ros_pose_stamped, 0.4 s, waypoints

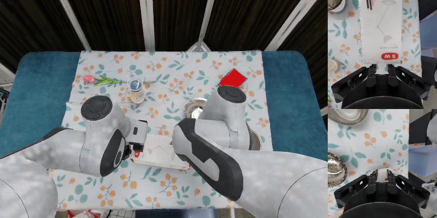R 364 -109 98, -26 12 -96, -96 11 27, 30. L 370 123 98, -5 -9 -99, -100 7 4, 30. Camera 224 -1 843, 37 2 -93, 7 -100 1
right_pose: {position: {x: 0.3644, y: -0.1092, z: 0.0981}, orientation: {x: 0.652, y: -0.744, z: -0.133, w: 0.057}}
right_gripper: {position: 0.0297}
left_pose: {position: {x: 0.3704, y: 0.1230, z: 0.0983}, orientation: {x: 0.682, y: -0.729, z: 0.017, w: 0.048}}
left_gripper: {position: 0.0300}

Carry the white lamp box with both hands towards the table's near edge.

right_pose: {position: {x: 0.3666, y: -0.1365, z: 0.0916}, orientation: {x: 0.721, y: -0.676, z: -0.136, w: 0.067}}
right_gripper: {position: 0.0298}
left_pose: {position: {x: 0.3441, y: 0.0724, z: 0.0913}, orientation: {x: 0.743, y: -0.667, z: 0.037, w: 0.038}}
